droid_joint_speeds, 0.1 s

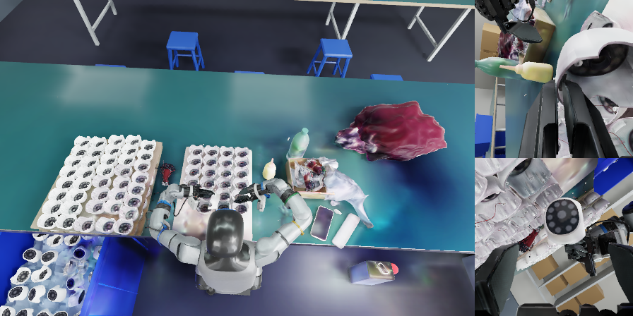R joints -88 -66 76 4 -82 -43 -48, 264 -33 156, -10 84 -53, -78 27 56, 74. L joints -46 63 -37 27 -20 -70 -55, 276 87 145, 8 -96 -28, -39 23 -89, 5. Camera -192 -15 1181, 54 0 -84, 3 -100 3

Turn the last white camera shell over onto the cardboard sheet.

[0.00, 0.00, 0.00, 0.00, 0.00, 0.00, 0.00, 0.08, -0.10, 0.13, 0.00, -0.02, 0.09, -0.07, -0.13, 1.00]
